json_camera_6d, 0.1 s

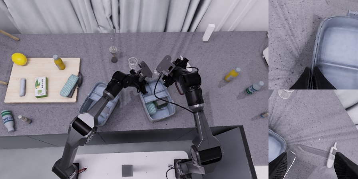R 166 -91 888, -15 -26 95, 60 -79 -12, 62. L 58 -35 1018, 49 4 87, 48 82 -32, 5. Camera 1013, 4 -38 -92
{"right": {"position": [0.166, -0.091, 0.888], "rotation": [-0.788, -0.551, -0.275, 0.597, -0.792, -0.123], "gripper": 0.062}, "left": {"position": [0.058, -0.035, 1.018], "rotation": [0.723, -0.576, -0.381, 0.483, 0.817, -0.316], "gripper": 0.005}}

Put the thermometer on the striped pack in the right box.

{"right": {"position": [0.180, -0.142, 0.882], "rotation": [-0.579, -0.694, -0.428, 0.762, -0.648, 0.019], "gripper": 0.063}, "left": {"position": [0.058, -0.035, 1.018], "rotation": [0.723, -0.576, -0.381, 0.483, 0.816, -0.316], "gripper": 0.000}}
